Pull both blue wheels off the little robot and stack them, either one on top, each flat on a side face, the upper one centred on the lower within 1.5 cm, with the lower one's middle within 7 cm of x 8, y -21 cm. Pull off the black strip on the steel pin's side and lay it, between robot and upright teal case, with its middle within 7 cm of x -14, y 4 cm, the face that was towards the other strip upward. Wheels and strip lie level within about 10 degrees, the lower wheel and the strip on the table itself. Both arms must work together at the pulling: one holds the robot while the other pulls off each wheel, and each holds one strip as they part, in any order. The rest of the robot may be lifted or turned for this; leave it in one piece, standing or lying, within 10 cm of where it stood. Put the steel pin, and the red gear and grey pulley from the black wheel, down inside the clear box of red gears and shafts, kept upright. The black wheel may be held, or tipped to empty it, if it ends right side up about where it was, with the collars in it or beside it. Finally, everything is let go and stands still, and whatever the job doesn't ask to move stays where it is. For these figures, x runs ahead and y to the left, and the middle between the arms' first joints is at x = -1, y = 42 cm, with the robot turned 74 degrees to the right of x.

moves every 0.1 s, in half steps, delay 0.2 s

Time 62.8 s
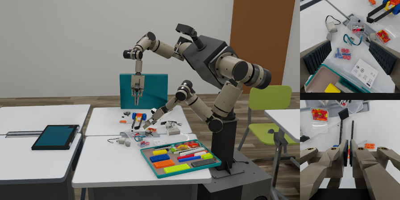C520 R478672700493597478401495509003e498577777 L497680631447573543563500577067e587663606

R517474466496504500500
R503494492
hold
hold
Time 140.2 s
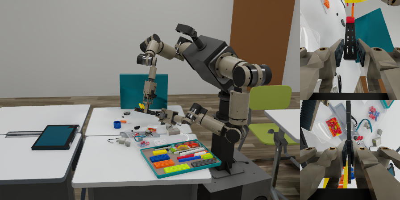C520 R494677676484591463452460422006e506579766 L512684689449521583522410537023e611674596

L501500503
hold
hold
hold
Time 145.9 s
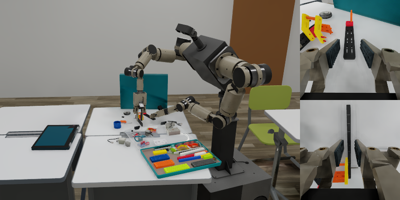C520 R482702707497600494406495466021e500597768 L506702723448549570581502558038e601672634

R490474498 L517490494500506500500
R490474498 L517490494e515506501
R494480500 L514492492500502500500e517506511
R498490499 L515490493502504501500
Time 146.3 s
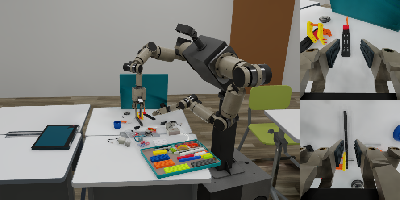C520 R480695706497600494406495466021e500593769 L510698721451548573583501555038e603674630

L520488492502506501500
L522488491500506500500
L518490492e514504503
L518490492500504500500e517504506
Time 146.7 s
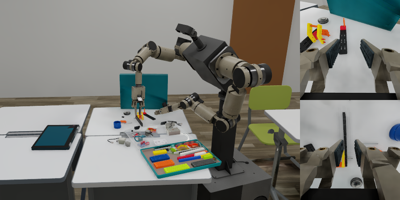C520 R479693706497600494406495466021e500592769 L514695719453548575585501553038e605675629

L521486491502506501500
L521486489502506501500
L518490492
L517490494500504500500e514504507
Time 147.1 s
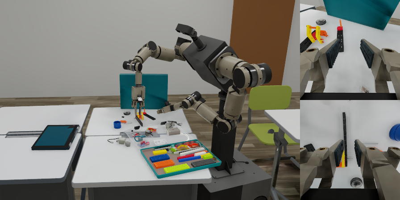C520 R479693706497600494406495466021e500592769 L519693717456547577587501549038e607676628

L522488491500506500500e514504507
L521486491502504501500
L518488492502504501500
L517490494500504500500
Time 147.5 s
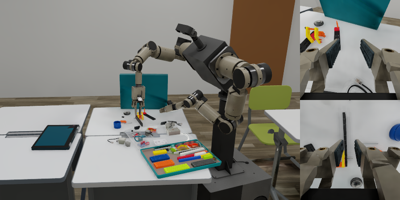C520 R479693706497600494406495466021e500592769 L523690716459547578589501546038e609677627

L515492493500504500500
L513492494e509502510
L511492493500504500500e512502515
L512492496
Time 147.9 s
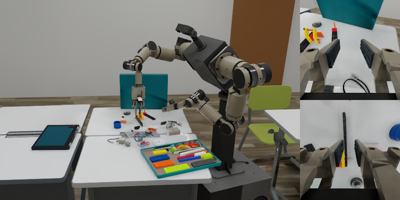C520 R479693706497600494406495466021e500592769 L527688714461546579590501544038e611677625

L510494497
L508496496500502500500
L508496496
L506496496502502501500
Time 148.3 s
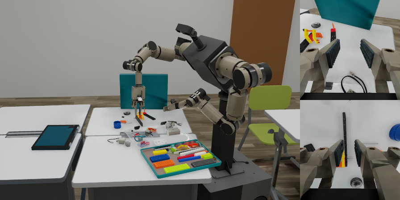C520 R479693706497600494406495466021e500592769 L529687713463546580591501542038e612677627

L507496498
L505496498e506500513
L505496498e506500513
L505496498500502500500
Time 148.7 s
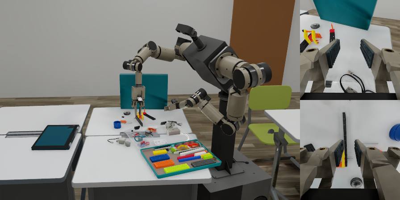C520 R479693706497600494406495466021e500592769 L530686712463546581591501541038e613678626

L505498498
L503498497
L505498498
L504498500
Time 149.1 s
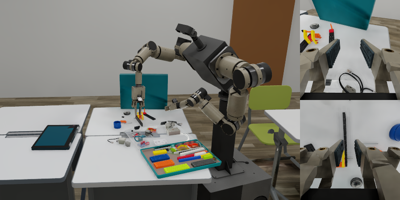C520 R479693706497600494406495466021e500592769 L531685712464546581592501540038e613678626

L504498500501502498500
L504498500
L503498497e505500510
L503498497e506500513
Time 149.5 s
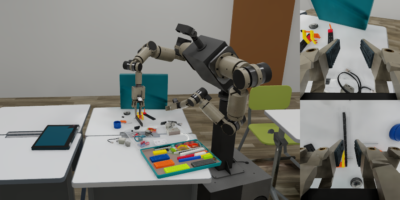C520 R479693706497600494406495466021e500592769 L532685712465546582592500539038e613678626

L503496499
L503498499499502502500
L504498500
hold
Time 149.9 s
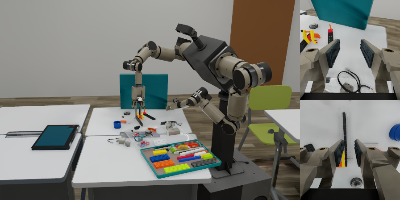C520 R479693706497600494406495466021e500592769 L533684711465546582592500539038e614678627

hold
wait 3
R494498500495516502500
R488494498490530503500
R487490500490532503500
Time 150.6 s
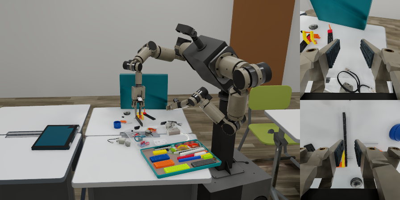C520 R479693706497600493405495469021e499591769 L533684711466546582592501538038e614678627

R487492500490532505500
R487492500490534505500
R487492500490534503500
R487494500492532504500
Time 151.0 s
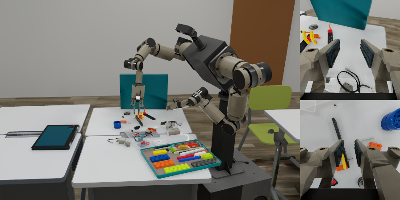C520 R477691706491599486401490494021e498586773 L533684711466546582592501538038e614678627

R487496500492534504500
R489498500490534503500
R489500500490532505500
R487502500490532505500
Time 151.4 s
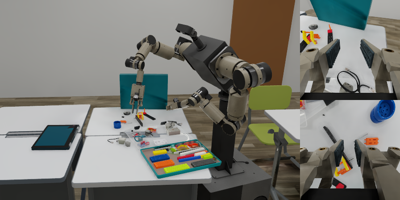C520 R474690705485597483403488521021e499581774 L533684711466546582592501538038e614678627

R489504500490534503500
R489506500490534503500
R489508500492532505500
R491512501492532505500
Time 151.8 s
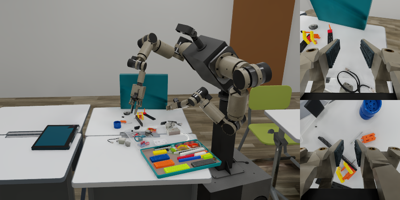C520 R472691705477595480412489546021e501578772 L533684711466546582592501538038e614678627

R492514499490532503500
R492514499492530504500
R493514502492526504500
R493512502495520502500
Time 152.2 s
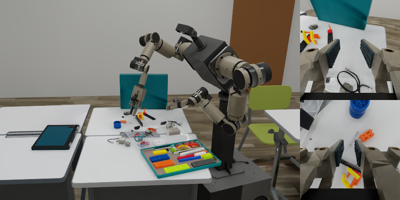C520 R470693705469593480427490568021e505576767 L533684711466546582592501538038e614678627

R496510500496518500500
R496508499495518502500
R496508500495518502500
R496508500495516502500
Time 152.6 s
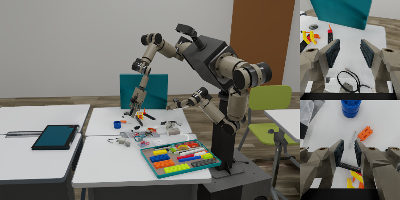C520 R468696705464591481439493579021e509576763 L533684711466546582592501538038e614678627

R496508500497512501500
R496506500497512501500e502508494
R497506501497512501500
R498506499497510501500
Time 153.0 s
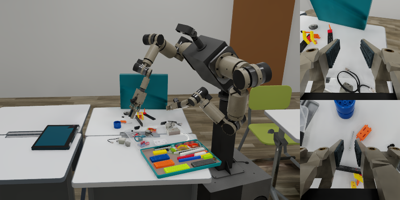C520 R467697705461590482449495586021e512577759 L533684711466546582592501538038e614678627

R498506499497510501500
R498506499497508501500
R497504501497506501500
R497502501497506501500
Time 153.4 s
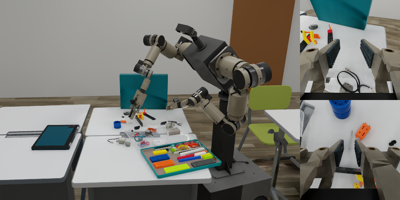C520 R467699705459590484456496590021e513578758 L533684711466546582592501538038e614678627

R498504499497508501500e495508502
R498504499497508501500e493510502
R501504498498508499500
R498504499497508501500
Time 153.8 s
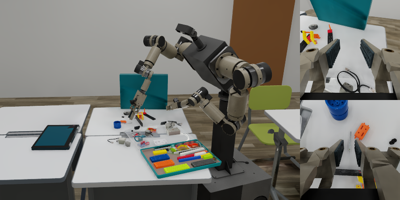C520 R466699705457589484461497592021e514579757 L533684711466546582592501538038e614678627

R497506501497508501500
R497504501497508501500
R498504499497508501500
Re492508504
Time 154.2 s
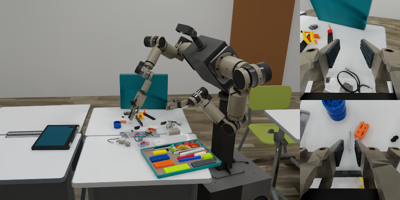C520 R466700705456588485467499594021e515580756 L533684711466546582592501538038e614678627

Re489506507
hold
hold
hold
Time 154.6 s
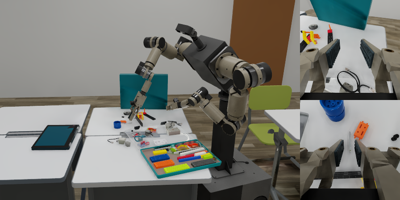C520 R466701705455588486469500595021e514581756 L533684711466546582592501538038e614678627

hold
hold
R498502499500502500495
R497504501
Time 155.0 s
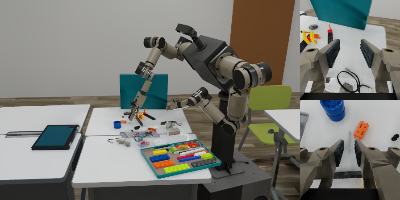C520 R466701705455588486469500595021e514581756 L533684711466546582592501538038e614678627

R499506502
R500506500
R498504499500498500500e486508510
R497504501e483508513
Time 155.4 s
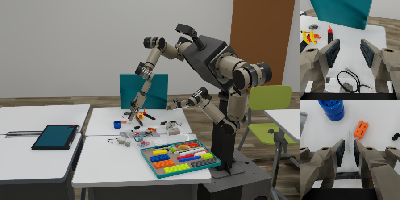C520 R466702705455588486470500595017e514582756 L533684711466546582592501538038e614678627

R500506500
hold
R498502499500500500492
R497504501500498500492
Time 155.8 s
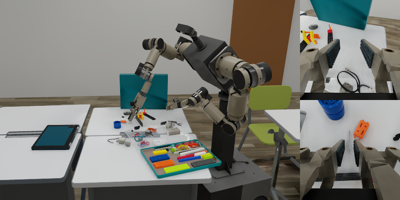C520 R465702705455588486469500595017e512583757 L533684711466546582592501538038e614678627

R497504501500498500495
R497504501
R498506499e486510510
R500506500e485512512
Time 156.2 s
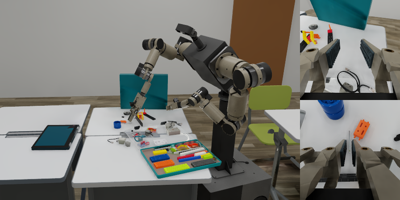C520 R465703705455588485468500595010e511584757 L533684711466546582592501538038e614678627

R500506500
R498504499
R500504500
R499504502
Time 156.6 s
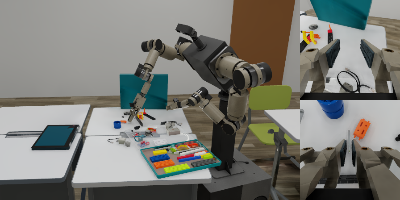C520 R465704705455588485468500595010e510586759 L533684711466546582592501538038e614678627

R500504500
R500506500
R500506500e488512509
R500504500e488512510
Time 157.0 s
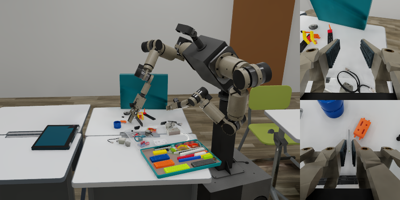C520 R465705705455588485468500595010e509587759 L533684711466546582592501538038e614678627

R501506498
R498506499
R499504502
hold
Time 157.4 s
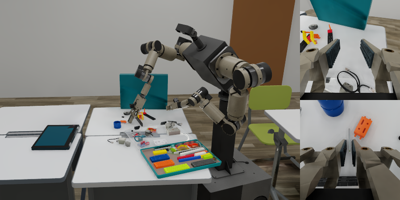C520 R465706705455588485468500595010e508588760 L533684711466546582592501538038e614678627

hold
R498502499
Re490510509
Re488508510
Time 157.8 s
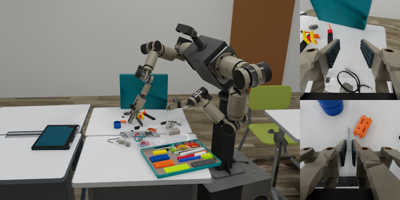C520 R465707705455588485468500595010e508589760 L533684711466546582592501538038e614678627

hold
hold
R500502500
hold
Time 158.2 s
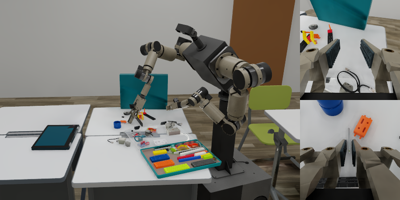C520 R465707705455588485468500595010e507590760 L533684711466546582592501538038e614678627

hold
hold
R500498500
R502496501
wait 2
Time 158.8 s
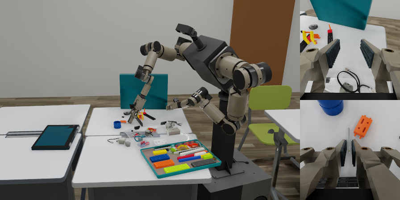C520 R465707705455588485468500595009e507590760 L533684711466546582592501538038e614678627

hold
R500500500
R500502500
hold
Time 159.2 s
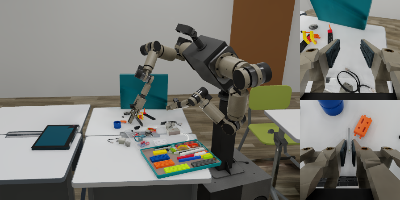C520 R465706705455588485468500595009e507589761 L533684711466546582592501538038e614678627

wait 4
R500502500500498500500
hold
hold
hold
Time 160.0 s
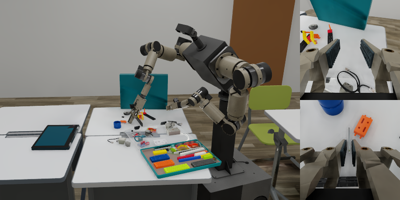C520 R465707705455588485468500595009e507590761 L533684711466546582592501538038e614678627

hold
R500500500500500500495
R500500500500500500495
R500500500500500500495
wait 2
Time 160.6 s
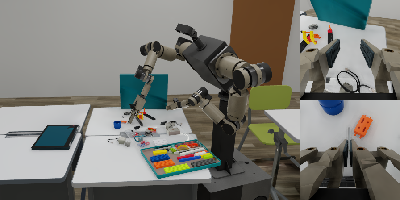C520 R465707705455588485468500595003e507590761 L533684711466546582592501538038e614678627

hold
R500496500500500500507
R500492500
R498486499
R498482499
R500476500
R500470500
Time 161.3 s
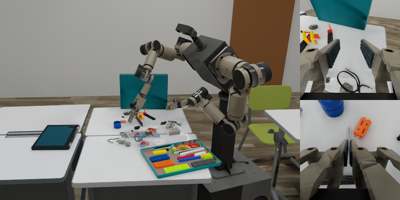C520 R465705705455588485467500595003e506588761 L533684711466546582592501538038e614678627

R500482500e491492512
R500494500e493502508
hold
hold
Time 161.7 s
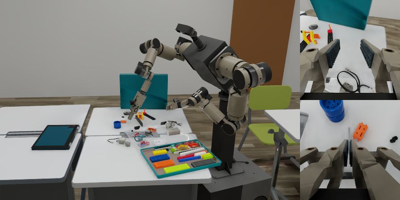C520 R465700705455588485467499594003e506585763 L533684711466546582592501538038e614678627

hold
R501498496500496500500
R504494495500492500500
R506494496500492500500
R505494493500492500500
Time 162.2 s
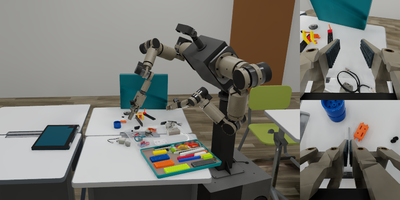C520 R465700705456588484465500594003e505585764 L533684711466546582592501538038e614678627

R505494493500492500500
R504494495500492500500
R504494495500492500500
R507492494500492500500
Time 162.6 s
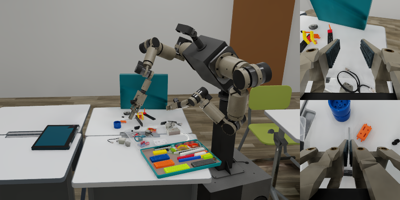C520 R467699703457588481460500592003e505584765 L533684711466546582592501538038e614678627

R507492494500492500500e489502513
R504494495500490500500e488504515
R507496494501492498500
R505494493500492500500
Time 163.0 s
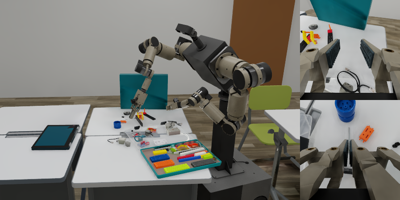C520 R468697702458588479454499589003e503584767 L533684711466546582592501538038e614678627

R505494493500492500500
R506494496500492500500
R504494495500492500500
R504492495500492500500
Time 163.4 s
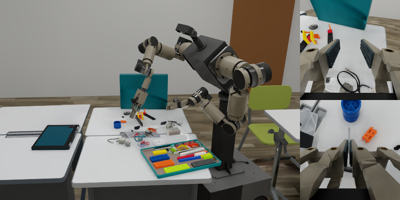C520 R469696701460588476448499586003e502583768 L533684711466546582592501538038e614678627

R507494494500492500500
R504494495500492500500
R504494495500492500500
R507494494500492500500
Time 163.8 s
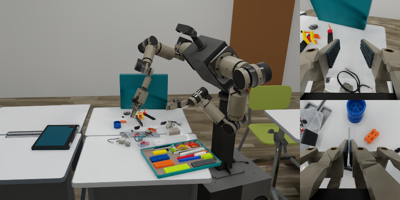C520 R470695700461588474443499582003e501583770 L533684711466546582592501538038e614678627

R507494494500492500500
R504492495501492498500
R504492495501490498500
R505494493500492500500
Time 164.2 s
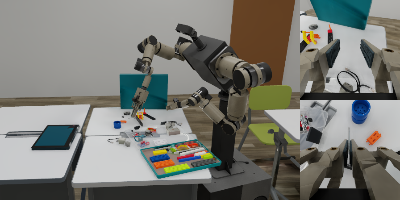C520 R471693699463589472438499578003e500582771 L533684711466546582592501538038e614678627

R507494494500492500500
R507494494500492500500
R504494495500492500500
R504494495500492500500
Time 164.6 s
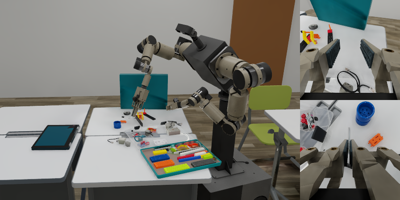C520 R472692697465589469433499574003e499582773 L533684711466546582592501538038e614678627

R507494494500492500500
R507494494500492500500
R506494496500492500500
R506494496500492500500
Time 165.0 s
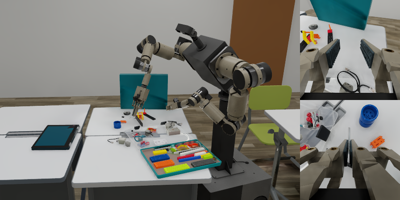C520 R473690696467589467428499570003e498582774 L533684711466546582592501538038e614678627

R505494493500492500500
R505494493500490500500
R506494496500492500500
R506494496501492498500
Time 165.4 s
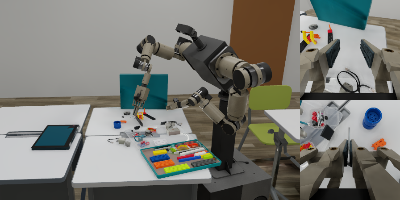C520 R475689695470589465424499565003e497583776 L533684711466546582592501538038e614678627

R505494493501492498500
R505494493500492500500
R507494494500492500500
R506494496500492500500
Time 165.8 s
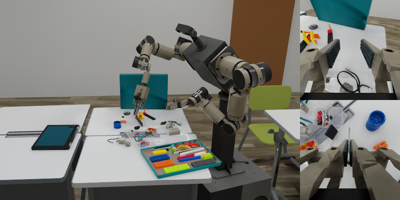C520 R476688694472589464420499560003e496584777 L533684711466546582592501538038e614678627

R504494495500492500500
R505494493500492500500
R505494493500492500500
R506494496500492500500
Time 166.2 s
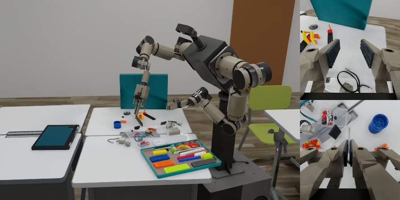C520 R477686692475589462416499554003e495584779 L533684711466546582592501538038e614678627

R506494496500492500500
R507494494500492500500
R505494493500492500500
R504494495500492500500
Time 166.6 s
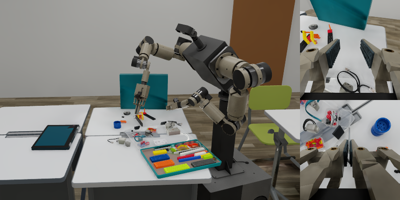C520 R478685691477589461413499549003e495585780 L533684711466546582592501538038e614678627

R503496497
hold
hold
hold
